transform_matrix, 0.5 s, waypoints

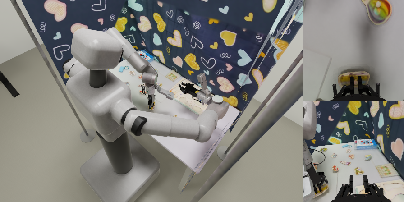R 488 -116 182, 4 98 -17, 100 -5 -7, 22. L 322 -14 36, 4 -6 -100, -89 -45 -1, 9. Camera -247 -557 1118, 43 42 -80, 70 -72 0
right matrix: 0.079 0.996 0.038 0.488 0.168 -0.051 0.984 -0.116 0.983 -0.071 -0.172 0.182; gripper: 0.022
left matrix: 0.452 -0.891 0.042 0.322 -0.889 -0.454 -0.064 -0.014 0.076 -0.008 -0.997 0.036; gripper: 0.009

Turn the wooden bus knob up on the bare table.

right matrix: 0.080 0.996 0.040 0.488 0.166 -0.053 0.985 -0.116 0.983 -0.072 -0.169 0.180
left matrix: 0.453 -0.891 0.035 0.319 -0.889 -0.454 -0.063 -0.014 0.072 -0.003 -0.997 0.017; gripper: 0.000
